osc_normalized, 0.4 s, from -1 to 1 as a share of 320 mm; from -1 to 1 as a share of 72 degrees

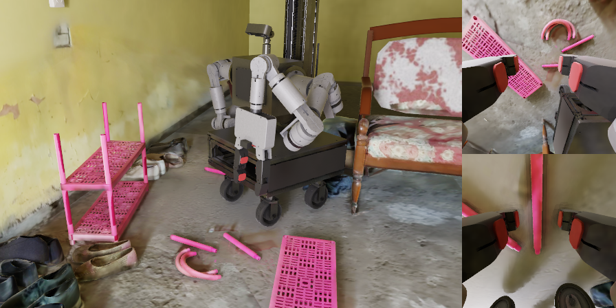R -224 -512 27, -1 1 -100, -94 34 1, 106. L 394 415 402, 4 -5 -100, -1 -100 5, 106. Camera 1239 1547 1042, -52 -78 -34, -83 56 0

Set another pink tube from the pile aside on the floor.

[0.006, 0.001, 0.153, 0.000, 0.001, 0.000, -1.00, 0.000, 0.000, 0.000, 0.000, 0.000, 0.000, -1.00]
